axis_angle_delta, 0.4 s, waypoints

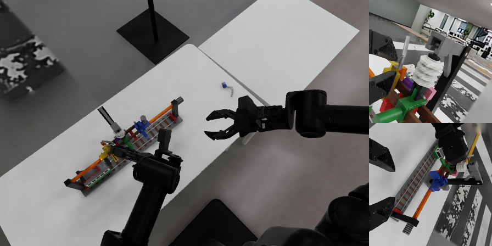R 414 -277 268, 65 50 -57, 61 -80 -1, 46. L 602 27 225, 90 37 -23, -4 -46 -89, 16. Camera 242 6 1053, 28 -27 -92, -69 -72 0

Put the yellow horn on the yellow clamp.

right position: 0.0 0.0 0.0; rotation: 0.58 -0.73 0.37 0.1
left position: -1.3 0.3 -0.2; rotation: -0.01 0.01 -1.00 9.2; gripper: 1.7
